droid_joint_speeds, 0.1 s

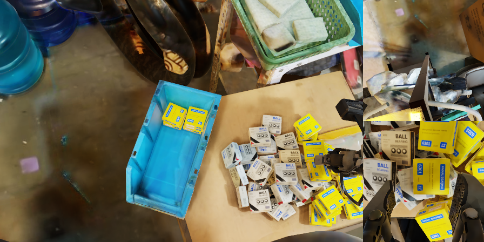R joints 51 -65 -111 -118 76 -19 -7, 338 -347 120, 34 22 -91, -25 -92 -31, 58. L joints 117 15 -147 -106 -14 11 -72, 461 341 474, 54 -14 -83, -29 -96 -3, 121. Camera 186 27 1016, 34 -9 -94, -26 -96 0

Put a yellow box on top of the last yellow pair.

[0.02, 0.03, -0.08, 0.01, -0.06, -0.05, 0.01, 0.53, 0.00, 0.00, 0.00, 0.00, 0.00, 0.00, 0.00, 0.00]
